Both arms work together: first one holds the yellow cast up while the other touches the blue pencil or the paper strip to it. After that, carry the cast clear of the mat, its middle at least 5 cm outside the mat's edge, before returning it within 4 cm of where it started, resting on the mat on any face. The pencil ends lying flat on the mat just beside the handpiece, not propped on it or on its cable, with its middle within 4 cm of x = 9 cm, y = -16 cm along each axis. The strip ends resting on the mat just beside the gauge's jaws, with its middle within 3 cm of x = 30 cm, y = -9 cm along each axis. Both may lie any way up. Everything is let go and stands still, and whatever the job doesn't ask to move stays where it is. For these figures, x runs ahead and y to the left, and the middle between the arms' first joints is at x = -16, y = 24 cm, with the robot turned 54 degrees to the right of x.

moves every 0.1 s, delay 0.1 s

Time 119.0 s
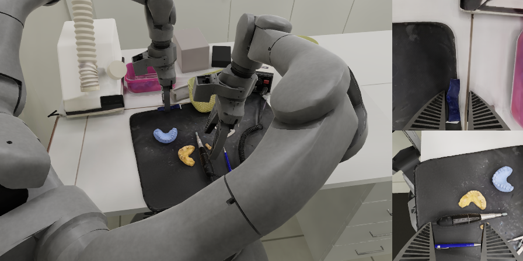C545 R511666399475597496489501599089e545575318 L475688465500600500478500598040e425558423

L502500498
L502500499
hold
hold
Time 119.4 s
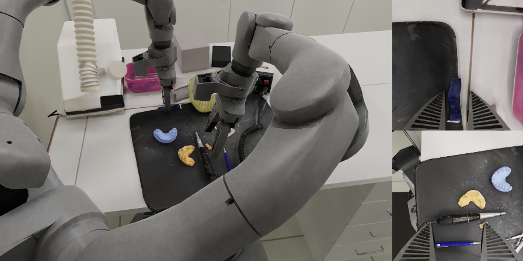C545 R511666399475597496489501599089e545574318 L475688465500600500478500598040e426558423

hold
hold
hold
L500501500
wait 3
L500503499
L500504499
L499504500
L499503500
L499502500500500500494
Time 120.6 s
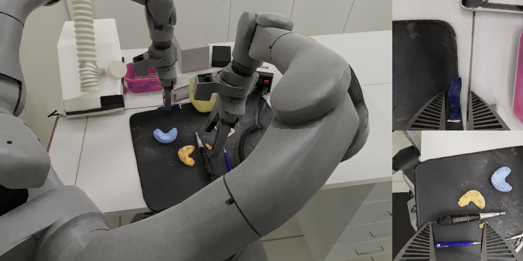C545 R511666399475597497489501599089e545574318 L476689465500600500478500598040e426558423

L499502500500500500494
L498500500500500500488
L498499501501500500488
L498500502501500500488
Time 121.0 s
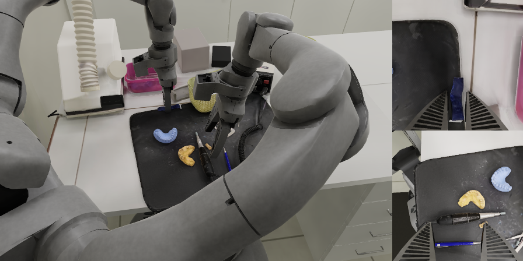C545 R511666399475597497489501599089e545574318 L476689464500600500478500598027e425558423

L499500502500500500488
L499500501500500500488
L499500502500500500489
L499500502500500500490
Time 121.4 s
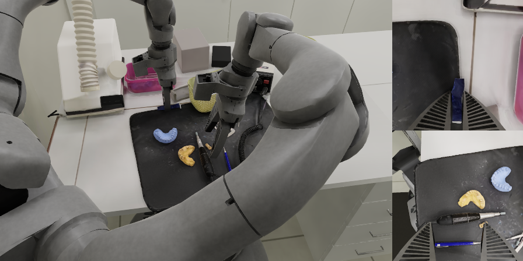C545 R511666399475597497489501599089e545574318 L475689464501600500478500598019e425558423

L499500501500500500494
L500500501500499500494
L500500500500500500494
L500501499500500500504
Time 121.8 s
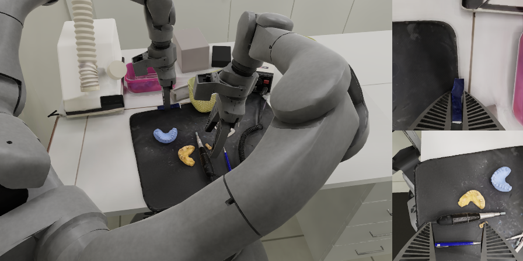C545 R511666399475597497489501599089e545574318 L475689465501600500478500598019e425558423

L499502499
L500502500
L500500500
hold
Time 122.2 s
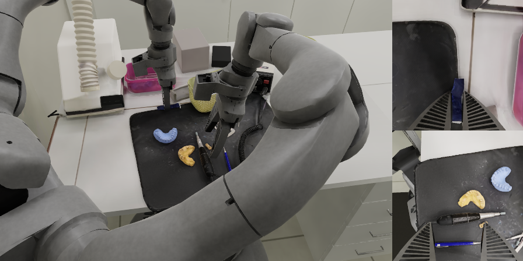C545 R511666399475597497489501599089e545574318 L475689465501600500478500598019e425558423

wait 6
L500493500
L500486500
L506474494500493500500
L512465487501486501500e517480477
L524474477501477501500e534482468
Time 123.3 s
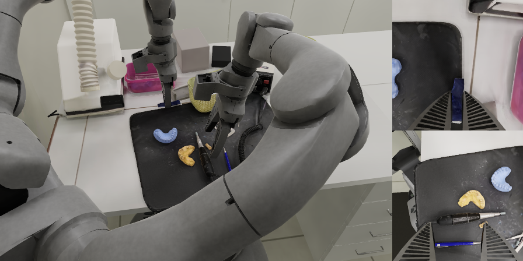C545 R511666399475597497489501599089e545574318 L476684464501600499474501597019e425556422

L533485472502471501500
L538494465502467501500e544494463
L545495462502463501500e543495458
L544503463503464501500e538498463
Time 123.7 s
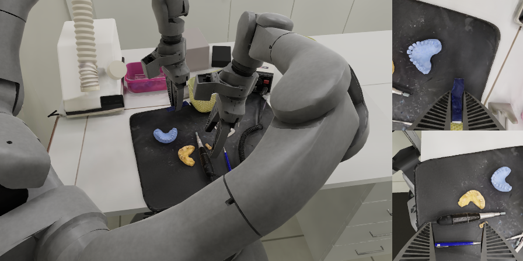C545 R511666399475597497489501599089e545574318 L486679452501600498443502582019e437551411

L541511464503466501500e532501470
L527521473502476502500e520506485
L512527485501488503500e510510500
L501523494500497502500
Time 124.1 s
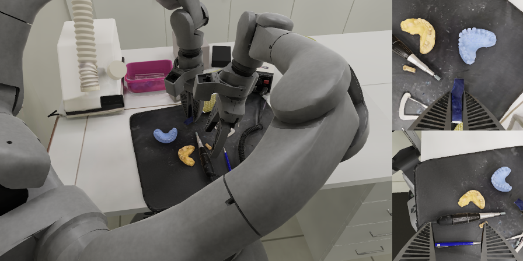C545 R511666399475597497489501599089e545574318 L499683442502600500420501560019e446552404

L497515498
L498507499
L499503498e494502508
Le493501508
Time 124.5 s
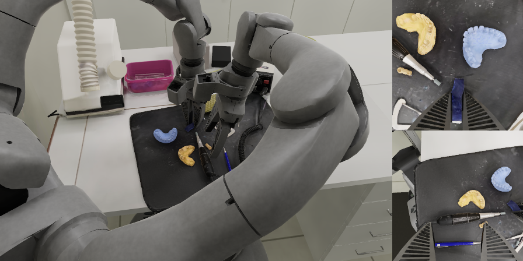C545 R511666399475597497489501599089e545574318 L499688441501600501419500559019e446554406

L498502500
L498502500
hold
hold
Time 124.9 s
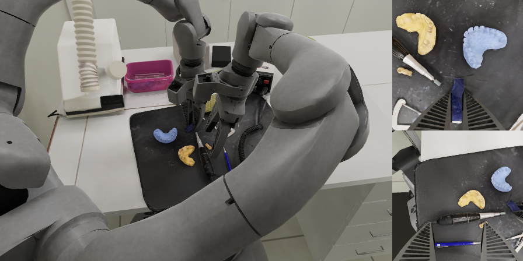C545 R511666399475597497489501599089e545574318 L499688441501600500419500559019e445554408

hold
L500500499500500500516
L500500499500500500516
L500500500500500500512
hold
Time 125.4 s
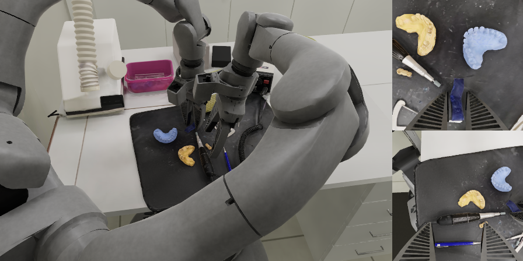C545 R511666399475597497489501599089e545574318 L498688441500600500419500559033e445554408

hold
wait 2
L500495500
L500490500
L501477499
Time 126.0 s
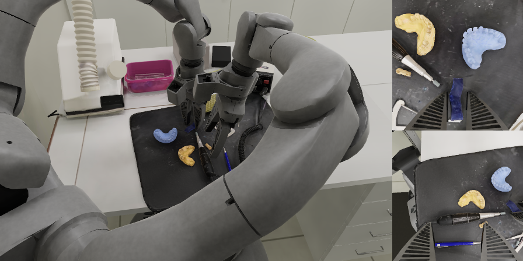C545 R511666399475597497489501599089e545574318 L498688441500600501419500559034e444554408

L501467498e481490507
L501459499e478488507
L499457500
L501466499
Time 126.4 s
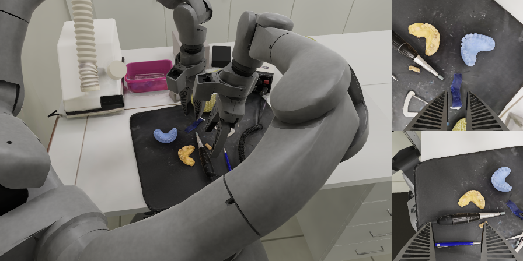C545 R511666399475597497489501599089e545574318 L498677441500600501419499559034e440551409

L502476499
L501488498e493498503
L501494498e494500504
hold
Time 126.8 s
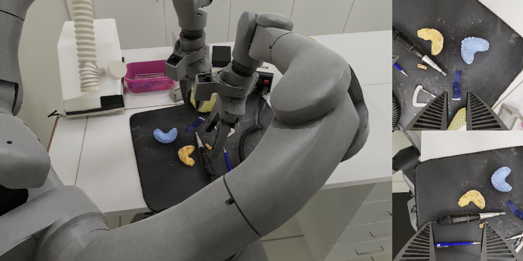C545 R511666399475597497489501599089e545574318 L499667441500600501420500559034e437548408

hold
hold
hold
hold
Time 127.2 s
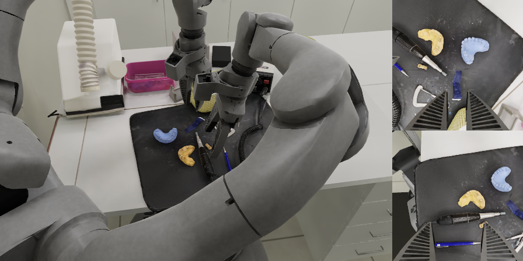C545 R511666399475597497489501599089e545574318 L499667441500600500419500559034e436548408

hold
hold
hold
hold
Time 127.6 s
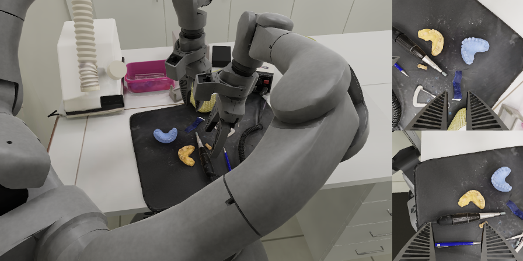C545 R511666399475597497489501599089e545574318 L499667441500600500419500559034e436548409

hold
hold
hold
hold
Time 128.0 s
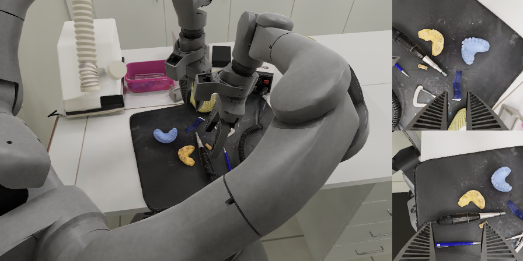C545 R511666399475597497489501599089e545574318 L499667441501600500419500559034e436548409

done
